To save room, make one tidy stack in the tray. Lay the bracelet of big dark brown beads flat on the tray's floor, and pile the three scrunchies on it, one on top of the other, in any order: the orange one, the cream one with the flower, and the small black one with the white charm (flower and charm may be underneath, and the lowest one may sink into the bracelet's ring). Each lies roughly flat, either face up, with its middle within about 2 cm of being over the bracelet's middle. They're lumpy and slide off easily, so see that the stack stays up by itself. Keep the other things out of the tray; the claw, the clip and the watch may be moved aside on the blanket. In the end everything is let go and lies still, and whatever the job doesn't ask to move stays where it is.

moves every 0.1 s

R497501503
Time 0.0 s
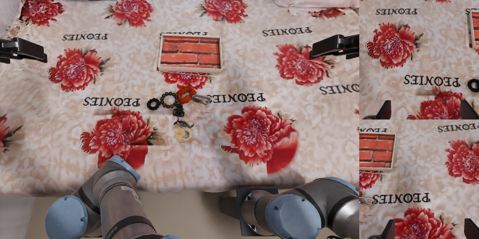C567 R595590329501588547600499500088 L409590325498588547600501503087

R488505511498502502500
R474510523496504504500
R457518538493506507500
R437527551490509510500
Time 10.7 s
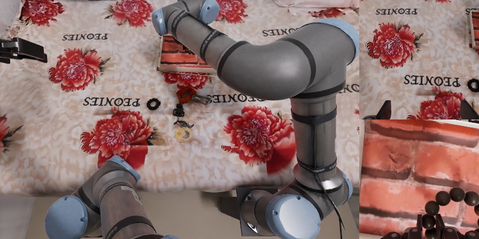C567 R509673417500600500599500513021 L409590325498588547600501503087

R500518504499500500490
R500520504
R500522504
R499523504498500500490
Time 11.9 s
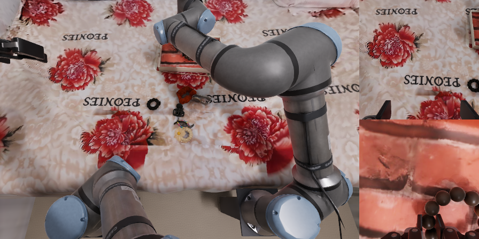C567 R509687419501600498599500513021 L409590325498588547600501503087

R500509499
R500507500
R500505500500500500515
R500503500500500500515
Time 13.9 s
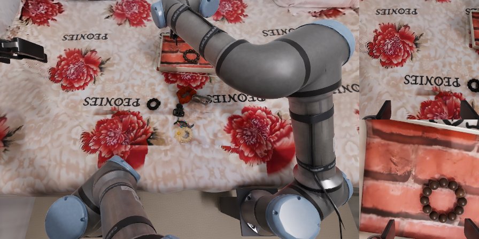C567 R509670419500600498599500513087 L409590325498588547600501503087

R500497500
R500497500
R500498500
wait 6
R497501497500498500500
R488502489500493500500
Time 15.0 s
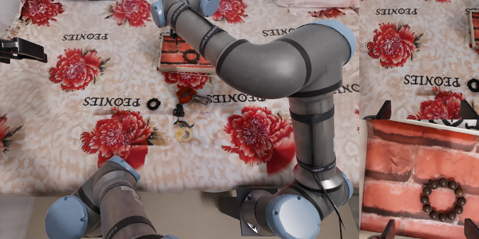C567 R509669419500600498599500513087 L409590325498588547600501503087

R476505476499484499500
R462507461498474499500
R450510444497464498500
R440513428496456497500
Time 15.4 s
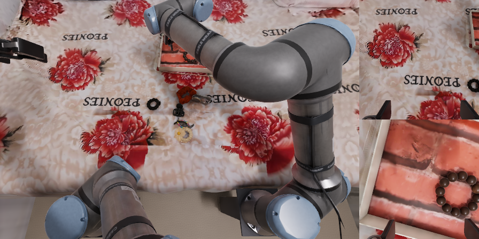C567 R501670411502600497595499532087 L409590325498588547600501503087

R435515414495448497500
R433517403495443497500
R436519395494439497500
R442519390493437497500
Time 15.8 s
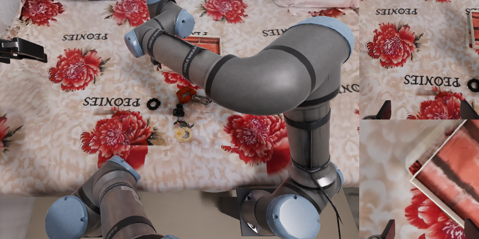C567 R485674389506600494571500570087 L409590325498588547600501503087

R449519389493438496500
R458518392493440496500
R467517399493445497500
R475515411494451497500
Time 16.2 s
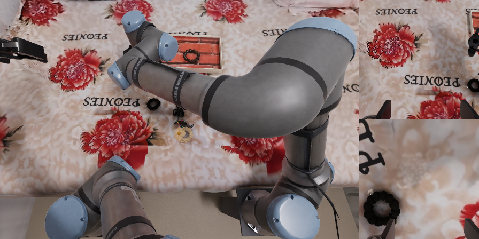C567 R474678363512599493529503596087 L409590325498588547600501503087

R483513427495460498500
R489509446496470498500
R494506465497481499500
R497504480498489499500
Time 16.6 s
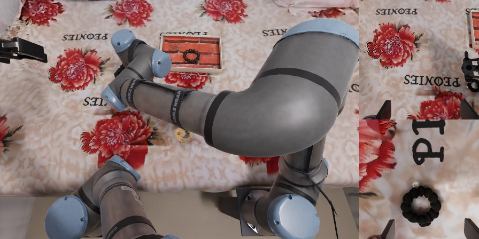C567 R471681348516599493501506600087 L409590325498588547600501503087

R498502489499494500500
R499501495500497500500
R499501497
hold
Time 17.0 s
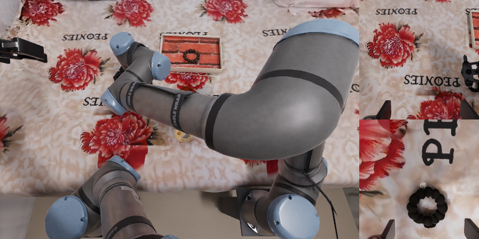C567 R471681347516598494498507600087 L409590325498588547600501503087

hold
hold
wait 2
R499506499500500499488
R498512499500500498488
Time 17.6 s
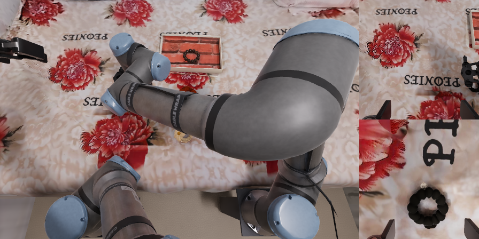C567 R471681346516599494498506600087 L409590325498588547600501503087

R497517499500500498488
R497519499500500497490
R498519500
R499518500
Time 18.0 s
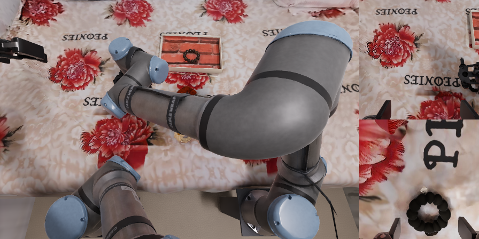C567 R470685346518598494497506600075 L409590325498588547600501503087

R500517500
R501517500
R502515499
R502513499
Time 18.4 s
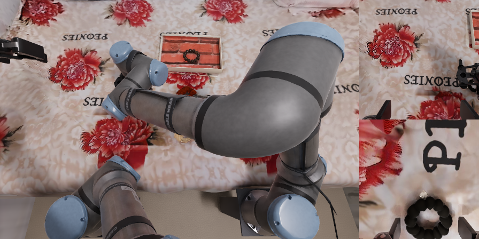C567 R470688346518598494497506600075 L409590325498588547600501503087

R502510499
R502508500
R502506500500500500492
R501504500500500500492
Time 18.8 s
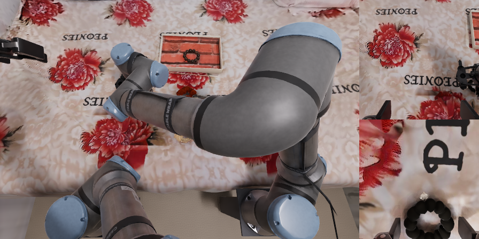C567 R470690346518598494497506600075 L409590325498588547600501503087

R501504500500500500460
R501503500500500500460
R501503500500500500460
R501502500500500500460
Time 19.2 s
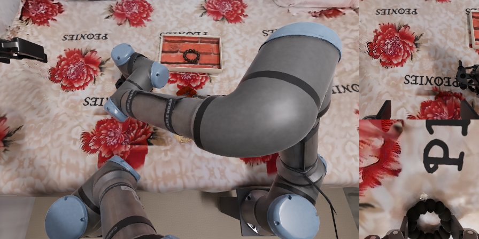C567 R470690346518598495497506600052 L409590325498588547600501503087

R501502500500500500460
R501502500500500500460
R501495500500500499460
R501489500500500499460
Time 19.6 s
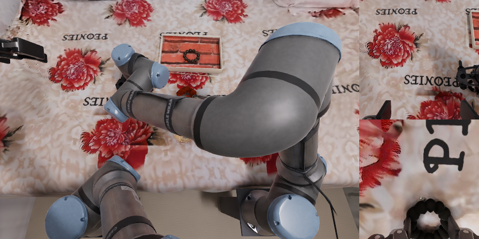C567 R471691346518598495497506600049 L409590325498588547600501503087

R502475503
R503463506
R508454514
R513449521
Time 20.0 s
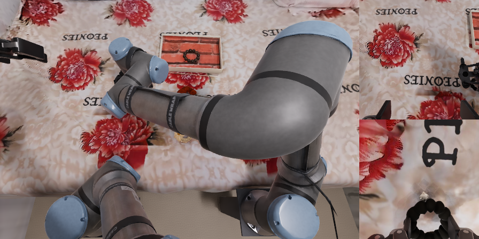C567 R471683347519598495497506600049 L409590325498588547600501503087

R512460519
R509472514
R506483509
R503491505
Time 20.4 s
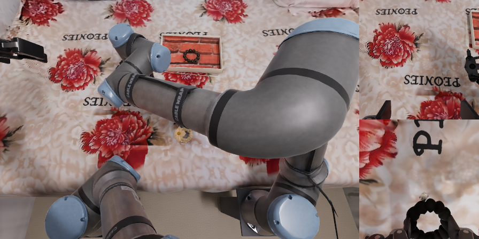C567 R474675351519598495497506600049 L409590325498588547600501503087

R502496502
hold
hold
R499502499
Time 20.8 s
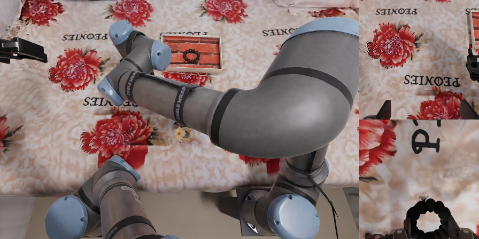C567 R474674351519598495497506600049 L409590325498588547600501503087

R499502499
R499502499
R499502499
R499502499
R499502499
R499502499
R500502500
R500502500
R500502500
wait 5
R501500502500502501490
R504500509501506501490
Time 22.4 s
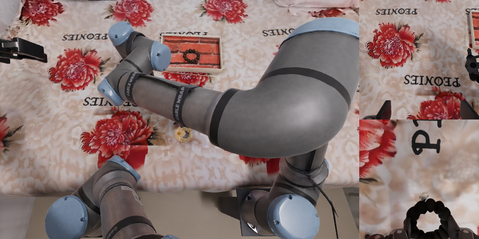C567 R474675351519598495498506600049 L409590325498588547600501503087

R508500520503513502490
R513500534505521503490
R519500547507530504490
R525500559509538505490
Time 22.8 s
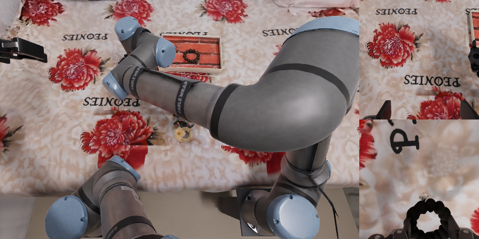C567 R476675358516599495513503599049 L409590325498588547600501503087

R533500569510546506490
R540500578511551507490
R547500584512556508490
R553499587512558508490
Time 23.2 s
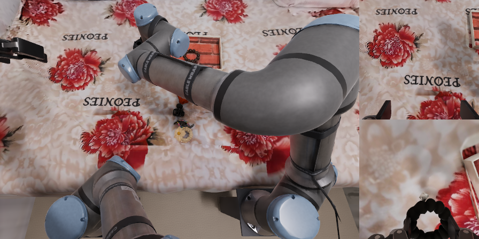C567 R485675376509600499551496586049 L409590325498588547600501503087

R559499587512560509490
R563498586511559509490
R566498582511558509490
R566497576510554509490
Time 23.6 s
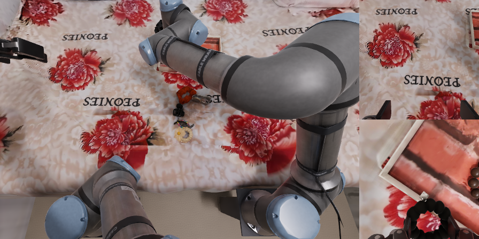C567 R499675396503600505586495551049 L409590325498588547600501503087

R563497568509550508490
R558497558507543507490
R549497547506535506490
R537498534504526505490
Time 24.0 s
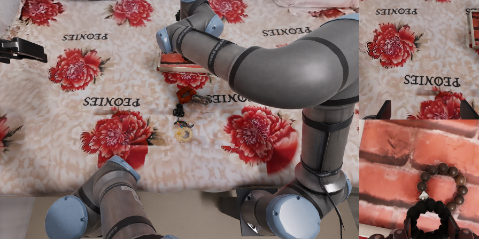C567 R513675411500599511599498515049 L409590325498588547600501503087

R524498522503517503490
R514499513502510502490
R507499507501505501490
R504499504
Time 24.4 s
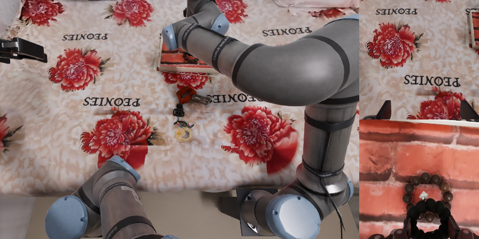C567 R517674415499599513600500505049 L409590325498588547600501503087

R502499502
R502499501
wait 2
R500503505
R500507510
R499511514
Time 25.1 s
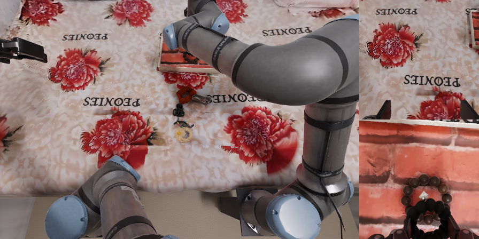C567 R518675416499599513600500504049 L409590325498588547600501503087

R499513516501500500490
R499515516
R499517515
R499518514
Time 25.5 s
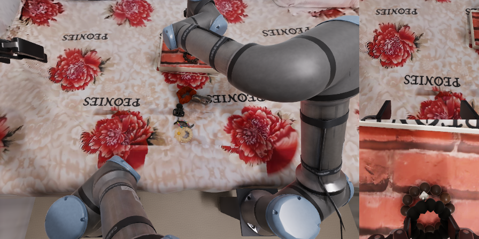C567 R517678420499599514600500504049 L409590325498588547600501503087

R500519510
R500519507
R500518504
R500517502
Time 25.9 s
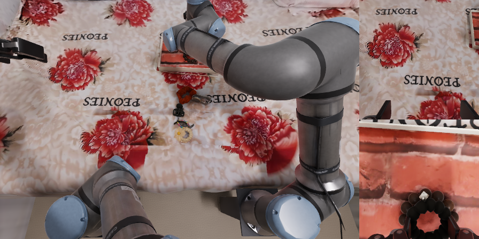C567 R517683422499599514600500504049 L409590325498588547600501503087

R501514501
R501512500
R501509500
R501506500
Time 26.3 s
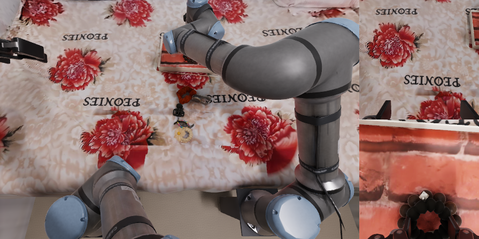C567 R517686422499599514600500504049 L409590325498588547600501503087

R501504500501500499525
R501503500501500499525
R501502500501500499525
R500500499500500499525
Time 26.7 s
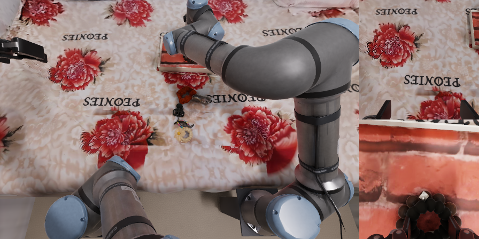C567 R518686422500599515600500504058 L409590325498588547600501503087

R500494498500500500524
R500489498500500500508
R500472496
R500456494
